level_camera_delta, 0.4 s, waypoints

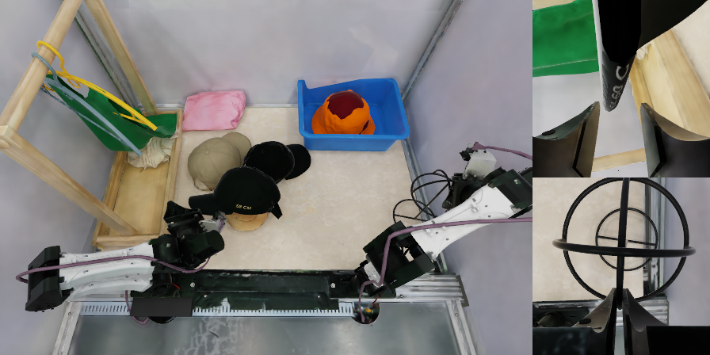R 469 724 333, 1 80 60, 100 2 -5, 6. L -294 816 364, -20 21 96, 14 97 -18, 40. Camera 983, -2 87 50, 100 2 0

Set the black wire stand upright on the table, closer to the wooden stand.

R373495579500474496494 L500501500500500500501
